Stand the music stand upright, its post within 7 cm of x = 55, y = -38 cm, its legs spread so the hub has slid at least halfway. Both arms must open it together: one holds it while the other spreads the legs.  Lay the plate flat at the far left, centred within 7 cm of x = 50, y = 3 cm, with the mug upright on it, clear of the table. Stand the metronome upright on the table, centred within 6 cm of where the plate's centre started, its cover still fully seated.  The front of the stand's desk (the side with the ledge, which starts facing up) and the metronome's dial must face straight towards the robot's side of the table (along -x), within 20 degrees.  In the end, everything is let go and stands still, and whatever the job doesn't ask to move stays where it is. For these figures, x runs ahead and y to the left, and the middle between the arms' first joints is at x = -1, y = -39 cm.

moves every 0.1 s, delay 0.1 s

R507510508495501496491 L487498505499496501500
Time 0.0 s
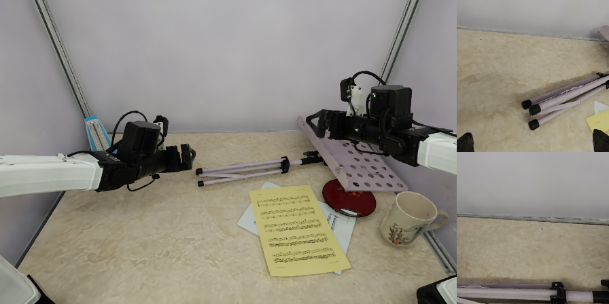C540 R562598401457535583590527535095 L462622394533550580593471479094

R514521515489502493491 L475496511498493503500
R519529522484502490485 L464494515497490504500
R524528526483502488491 L458488520497488504500
R524526524484501487485 L458481521499487504500
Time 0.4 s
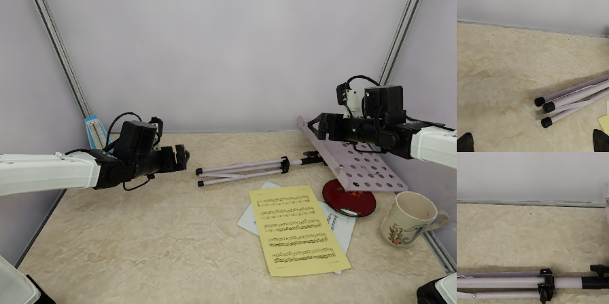C540 R565606405461547580592526529080 L456625395527555579595473486094

R523526522484500487491 L460476522500488504500
R522528520483500487485 L459477521500487505495
R524530521482500487491 L457479520499487506495
R525530520482501486485 L457481520499487506494
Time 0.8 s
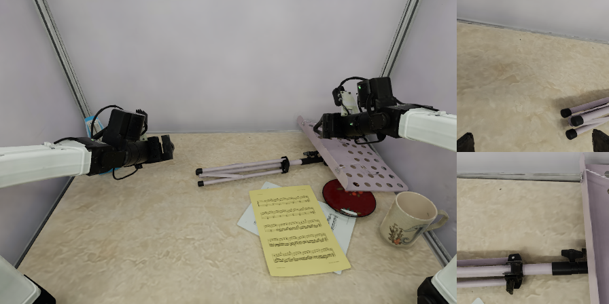C540 R571615413468563571595521524063 L444622401516558580597476498092

R526530520481501486491 L457484520498487507500
R528531519481502485485 L456487520497486507500
R529531519481502485491 L456488520497486508500
R524522510486502488494 L455487519497486508500
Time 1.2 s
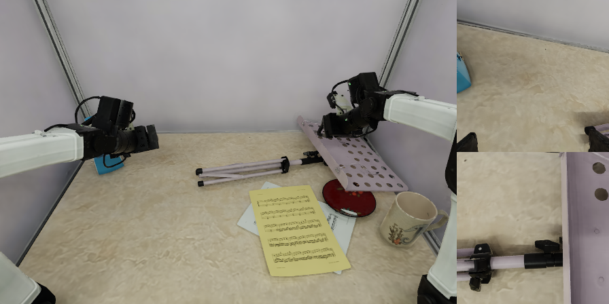C540 R576625422476578558597514520045 L432618407504561579598480510088

R518512501491501491500 L454486519497487508500
R512502494495500494500 L454486519497487507495
R508494497499500496500 L454485519498487507495
R507492500 L455486518498486508495
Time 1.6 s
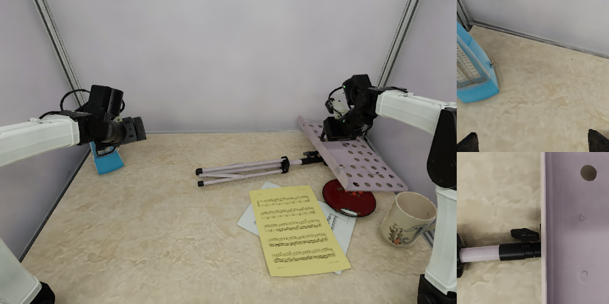C540 R580631423482585549598510518043 L419617412491564576596486523085

R507490502 L455486517497486508500
R506491503 L457486516497487508500
R505492502 L460487514497488507500
R503495501 L465488511498490507500
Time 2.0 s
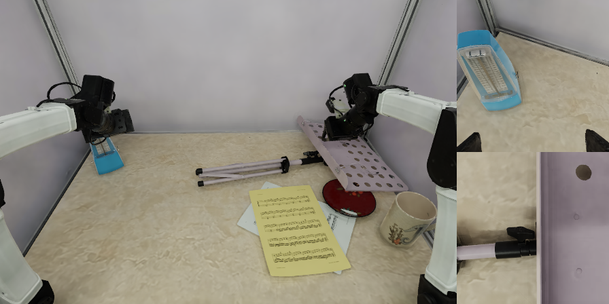C540 R581630423484585549598508518043 L408615418479566572593492534082

R501497500 L476490506499493505500
R500497500 L480489505499494505500
R499497500 L482489505500494505500
R499497500 L481487508500494505500
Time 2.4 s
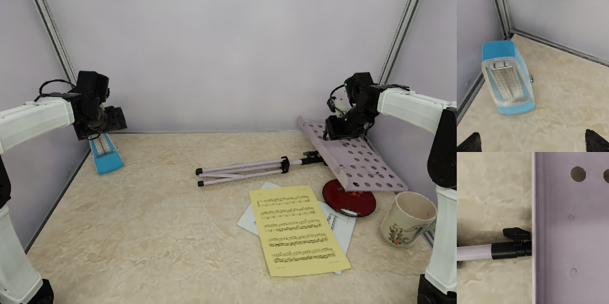C540 R582630423485585550598507518043 L402614420474568569592495540082

R499497500 L481488507501494504500
R499497500 L481489506500494504500
R499497500 L482489505501494504500
R499498500 L483488506501494504500
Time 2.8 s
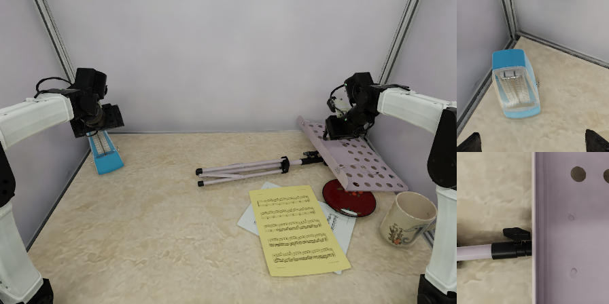C540 R582630423485586550598507518043 L398614421470568567590497543082

R499498500 L484488505501495504500
R499498500 L487488504501496504500
R499498500 L489489503501496503500
R499498500 L491489502502497503500
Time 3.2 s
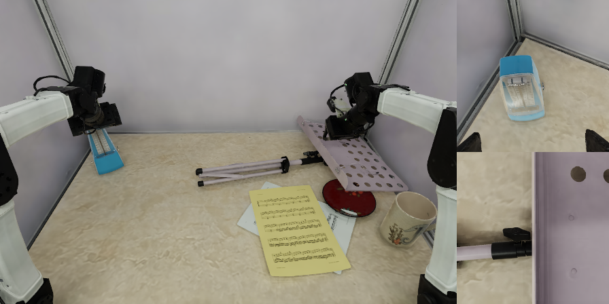C540 R582630423485585550598507518042 L396613422468568566589498545082

R499498500 L492490503502497503500
L492490503502497503500
L492490502502497503500
L493491502502497503500
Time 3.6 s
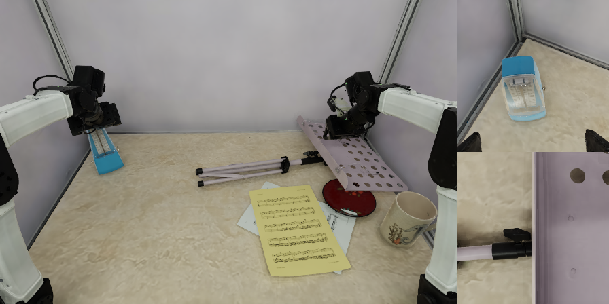C540 R582629423485585550598507518042 L396613422467568566589499545082

L495493501501498502500
L497496501
hold
hold
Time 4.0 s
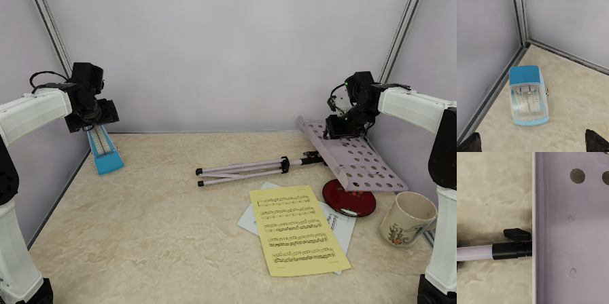C540 R582629423485585550598507518042 L394610423464566566588500547082

L501503499
L501502499
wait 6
R497509509499501500500 L494507510500499499500
R494516519 L486512519500498499500
R493526526499502500493 L480517529500497500500
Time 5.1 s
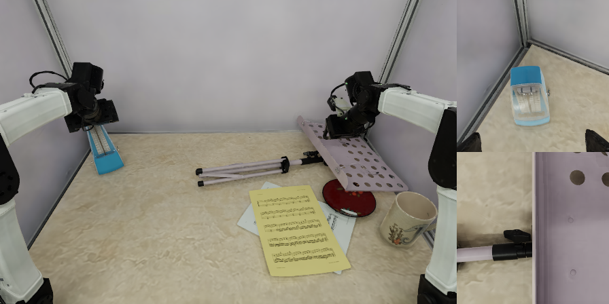C540 R582629423485585551598507518042 L393611424464567565588501548082

R493536531499503500493 L478516535501497499500
R494536521498502500495 L487506527503498499500
R494534518498502500492 L492503525505500499500
R495527518499501499492 L495502521506501499500
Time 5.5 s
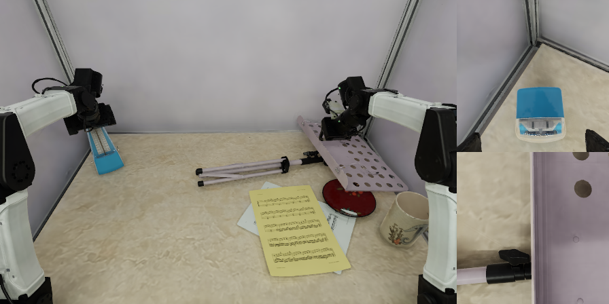C540 R580636429485585550598508517034 L386620430460569560585504552082

R496525520500501499495 L495503523506501499500
R497523516 L496502520505500498500
R498519510 L498503517505501498500
R499513507 L501501514505501498500
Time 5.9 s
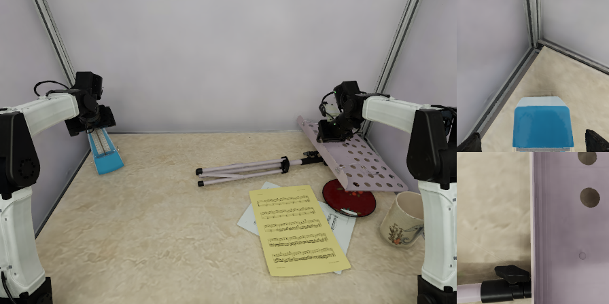C540 R580640433484585551598508517028 L383623434459569560585504553082

R499510506 L501501514506502498500
R498510505 L501504513505502498500
R498511505 L500507512504502498500
R499510504 L500509510503502498500
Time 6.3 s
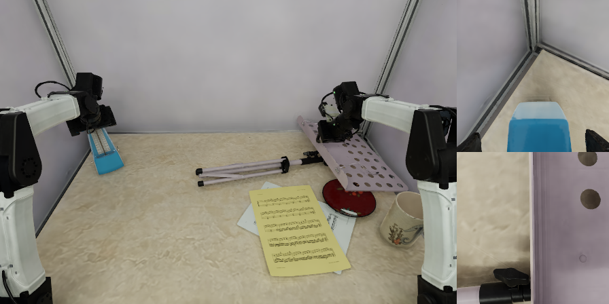C540 R580641434485585551598508517028 L383624436459567562585503553082

R500509502 L501510509502502498500
R501505501 L502510508
L502509506
R501498501 L503507505
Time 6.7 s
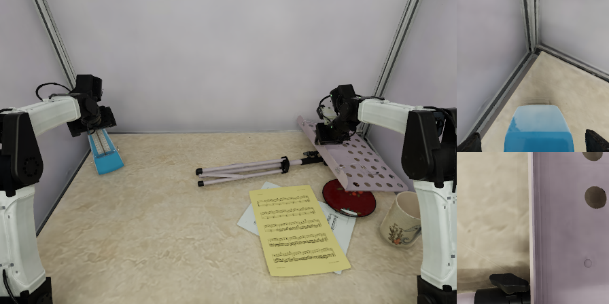C540 R579644434486585550598507516028 L382625438459567562585502553082

R500498500 L503505505
L502504504
L503505504
L502505503
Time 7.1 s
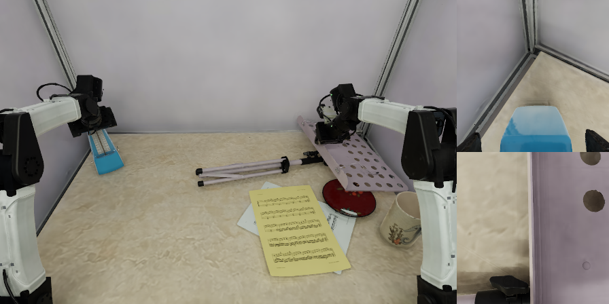C540 R579643435486585550598507516028 L382626438460567563585502553082

L502505502
L501504501
hold
hold
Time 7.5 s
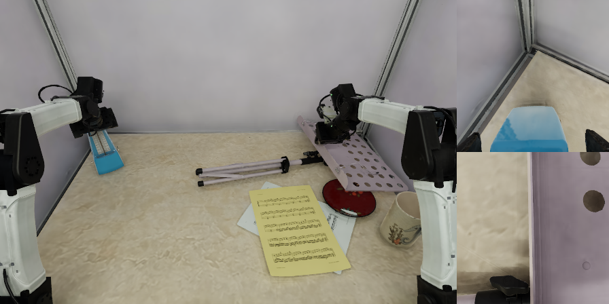C540 R579643435486585550598507516028 L383627439461567564586500552082

hold
hold
R500500499500500500471 L500499499500499501460
R500500499500500500471 L500499499500499501460
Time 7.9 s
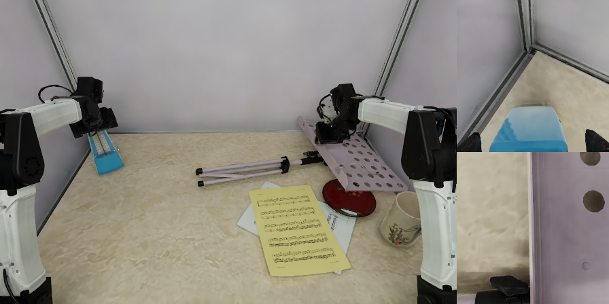C540 R579643435486585550598507516022 L383627439462567564586500552075

R500500499500500500485 L499499499500499501460
R502501499 L501499499500500500460
L501499499500500500460
L501499499500500500460
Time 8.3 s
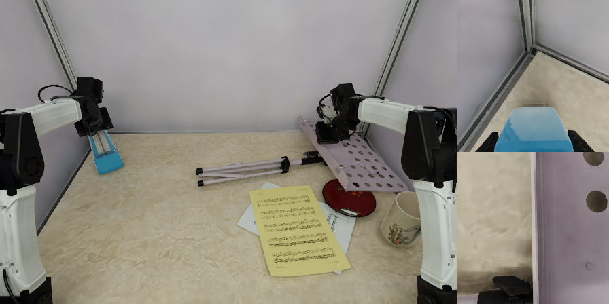C540 R579643435485585550598508516003 L383627439461566564585500552052

R500487495 L501485497503500500490
R499473491 L501471496506500501490
R497460486 L504458492508500501490
R496447483 L506445489510500501490
R493436479 L515443481510502501490
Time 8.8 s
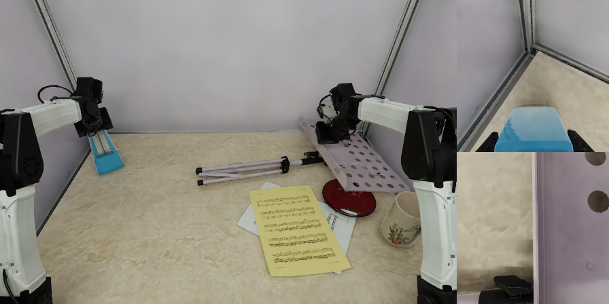C540 R579642434486586549599508514003 L383627438461566564585500552052

R490426478504498498497 L525441475511503502490
R492432483506498499498 L524442481512503502490
R485424489512497498498 L530443482513503501490
R487428499515497501498 L518443494515501501490
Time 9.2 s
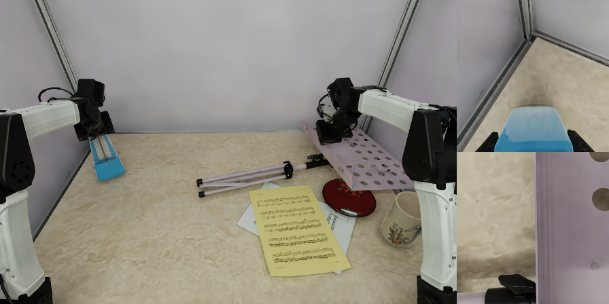C540 R578638426490591540599504514003 L388626430464569562587502549052

R482420500518497500498 L519445489515500501490
R485425503518498501498 L512444494516499501490
R481419501520498500498 L519444488516500501490
R484425503519498501498 L514443493517499501490
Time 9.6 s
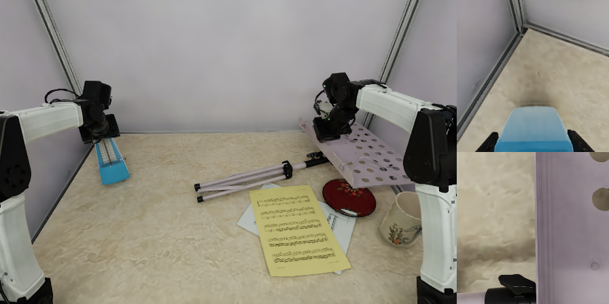C540 R574633424494591541599499516003 L394626426466570562589503545052

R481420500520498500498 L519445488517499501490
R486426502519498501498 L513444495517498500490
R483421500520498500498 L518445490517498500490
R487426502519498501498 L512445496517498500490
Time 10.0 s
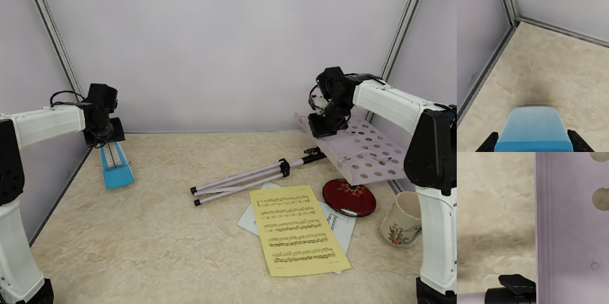C540 R570627422497589545598494519003 L400626421468571563591504542052

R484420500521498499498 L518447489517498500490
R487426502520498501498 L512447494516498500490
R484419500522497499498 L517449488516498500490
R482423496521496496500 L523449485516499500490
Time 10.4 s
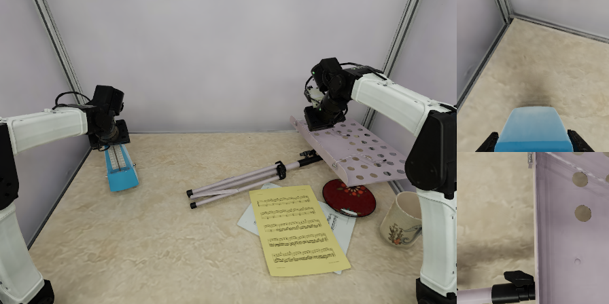C540 R565616421498585553597490520000 L406625417470570565592504539052

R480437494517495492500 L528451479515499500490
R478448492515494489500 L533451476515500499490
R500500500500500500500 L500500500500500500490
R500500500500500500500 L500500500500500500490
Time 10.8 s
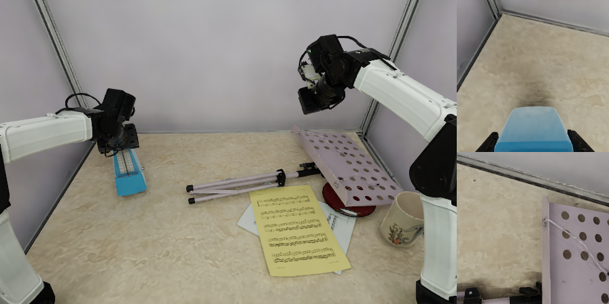C540 R557599420497575566596482524000 L416623410473570567594504534052

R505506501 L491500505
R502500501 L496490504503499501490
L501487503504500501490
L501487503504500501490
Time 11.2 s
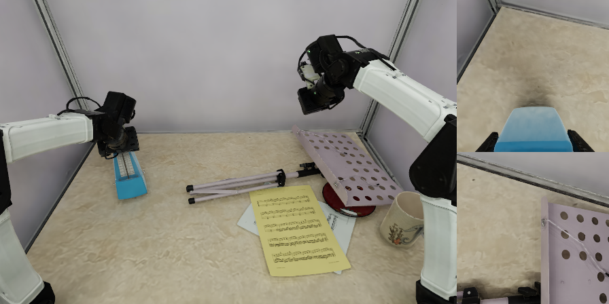C540 R558600421498575566596482523000 L415626410473572564594504535053

R506511496498500504514 L501473502507499501490
R513522492495500506509 L501459502510498502490
R518533487493500508515 L501445501512498502490
R523528487494501510506 L501431500515497502490
R522520489497502512514 L505423492517497501490
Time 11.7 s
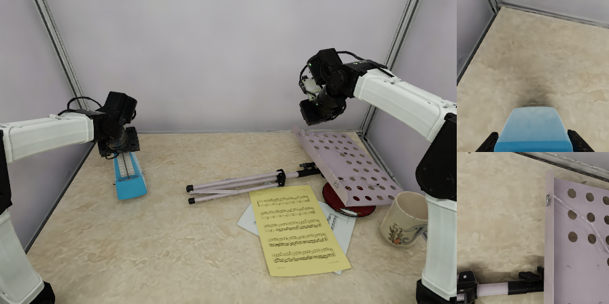C540 R562611417498581558596485524013 L415626409473572564594505534053

R512504494501501511509 L503425495518497500490
R509506494501500512506 L506424489520497500490
R510511494500500512509 L510434481518498499490
R516522490498500512509 L514443473515498499490
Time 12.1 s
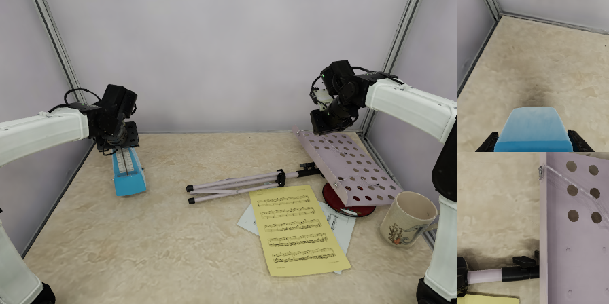C540 R568618414493584554597493522026 L418617406473569567594506532053

R520526489496501512515 L517451465513499498490
R519526489497500512509 L517460461511499498490
R510512494500499510506 L515468460509498499490
R501500497502498508500 L514470461509497499490
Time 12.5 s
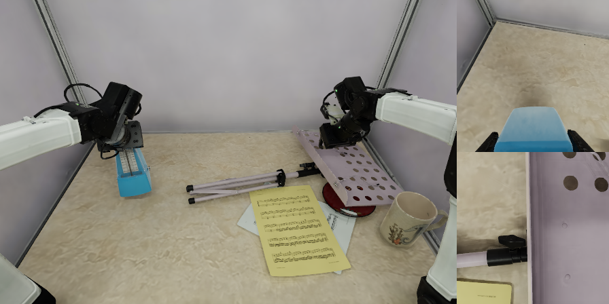C540 R576629410489587547598502519042 L426610396477566571596504527053

R495489502504498506500 L515471463509497499490
R494487502505498505500 L516471464510497499490
R496488501504498504500 L516471465510497499490
R497489500504498503500 L516472465509497499490
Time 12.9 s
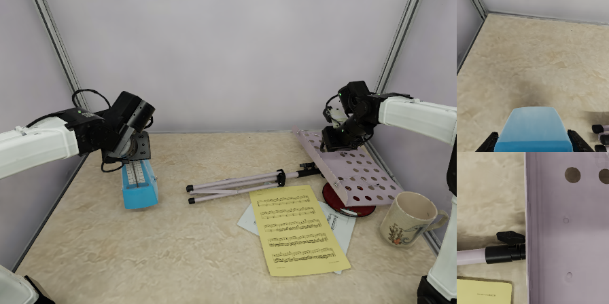C540 R576631410486587547598506519042 L435609384481567572597504522053

R498491499503498503500 L515474466509497498490
R500496499 L515474467509496498490
L516473469509496498490
R502505500 L518472471510496498490
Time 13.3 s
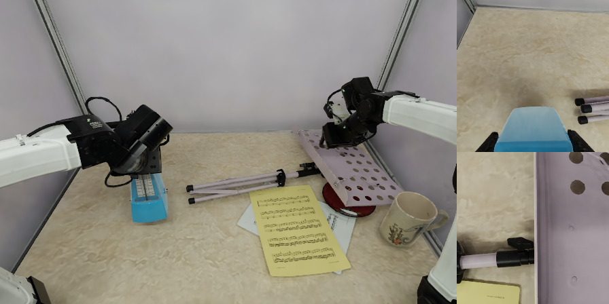C540 R575627410482584550598508521042 L444610372485568572598505517053

R502505499 L520471474510496498490
R501504500 L523471477511496498490
R500504500 L525475480510496498490
R500503500 L526478481510497499490
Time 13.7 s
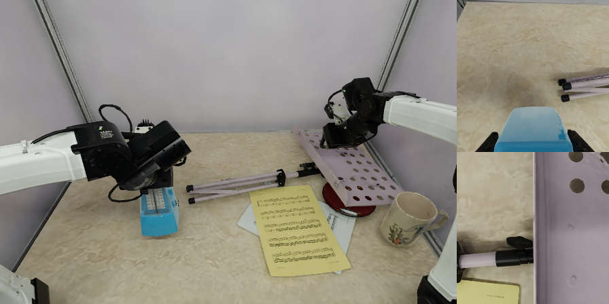C540 R575627410482585550597509521042 L454609362488568572599503512053

R500503500 L526479482509497499490
R500503500 L527478484510498499490
R500503500 L528478486510498499490
R500503500 L529479487510498499490
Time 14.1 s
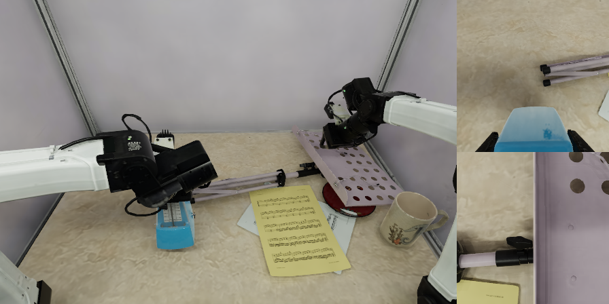C540 R575627410482585550597508521042 L466611354491569572600503509053

R500503500 L530480488510499500490
R500503500 L531480489510499500490
R500503500 L531481491510500500490
R500503500 L532480492510500500490
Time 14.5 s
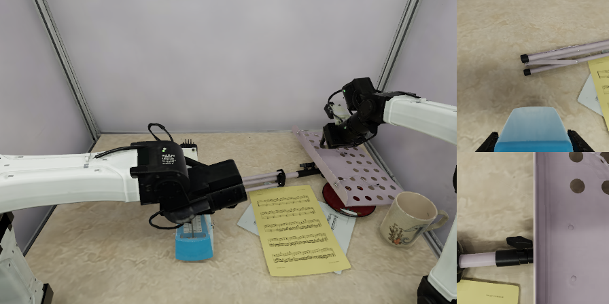C540 R575627410482585550597508521042 L478612348494570572600503505053

R500502500 L532481494510501500490
R500503500 L533481495510501500490
R500502500 L520479499510500500490
L517479500510500500490
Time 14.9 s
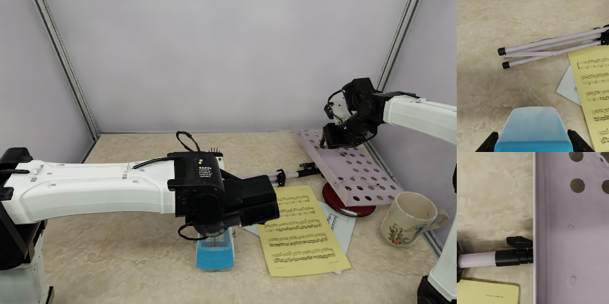C540 R575627410482585550597508521042 L491615343497570571600502502053

L513478501510500500490
L515477501510500500490
L512478501510500500490
L506483502510499501490
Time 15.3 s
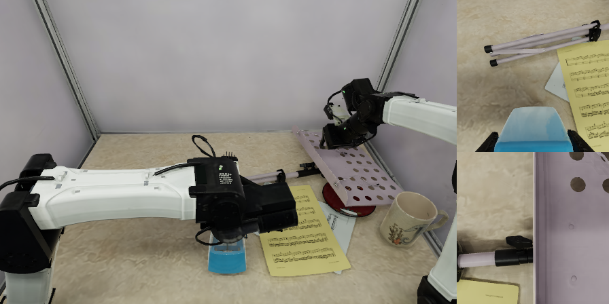C540 R575628410482585550597508521042 L498616342499570571600502500052

L499485504510499501490
L497485506510498501490
L497486506510499500490
L498488506510499500490
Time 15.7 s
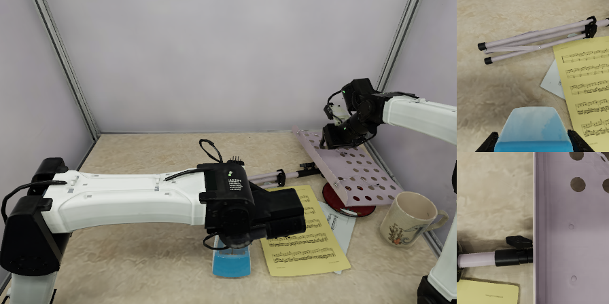C540 R575628410482585550597508521042 L500617341499570571600502499052

L498491506510499500490
L498491506510499500490
L498489506510499500490
L498486506510499500490
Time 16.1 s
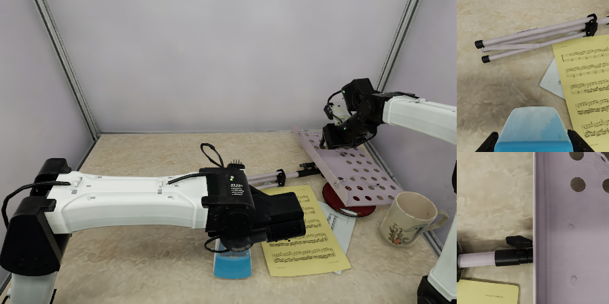C540 R575628410482585550597508521042 L501620341499570571600502499052

L497483506510499500490
L497483505510499501490
L496483505510499501490
L495483505510499502490
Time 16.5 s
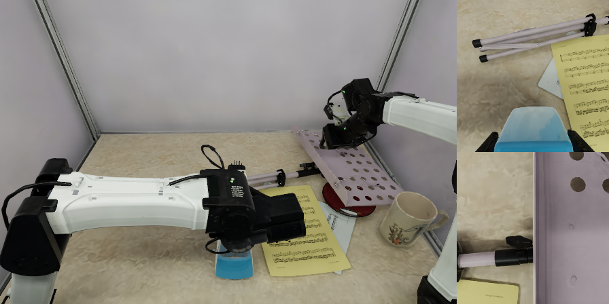C540 R575628410482585550597508521042 L501620341500570572600501499052

L495484506509499501490
L495485506508498501490
L495487506507498501490
L496489505505499501490
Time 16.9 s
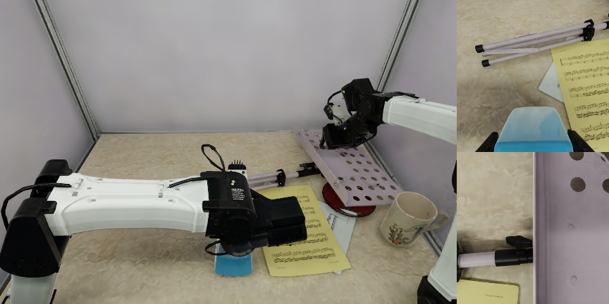C540 R575628410482585550597508521042 L501619341499566575600502499052

L498491504503499500490
L501493502
L502495501
L502497501
